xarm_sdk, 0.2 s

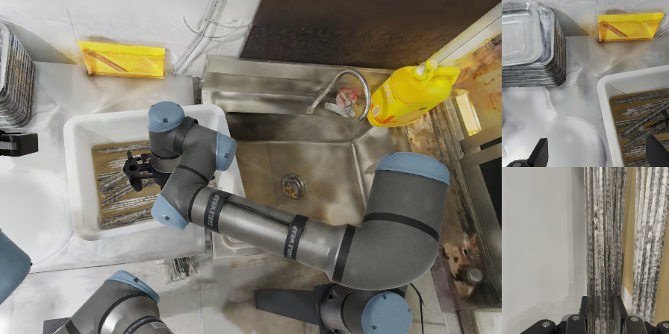R 343 147 48, -40 -5 -91, 90 19 -41, 26. L 375 424 416, 47 0 -88, -1 -100 -1, 88. Camera 146 196 955, 30 -30 -91, -10 -95 28
right.set_servo_cartesian([343.4, 146.8, 48.5, -156.1, -1.5, 101.0])
right.set_gripper_position(249)
left.set_servo_cartesian([374.8, 424.4, 416.0, -179.3, -28.0, -1.1])
left.set_gripper_position(850)

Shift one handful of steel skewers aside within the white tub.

right.set_servo_cartesian([338.2, 148.7, 46.2, -147.6, -1.4, 96.7])
right.set_gripper_position(0)
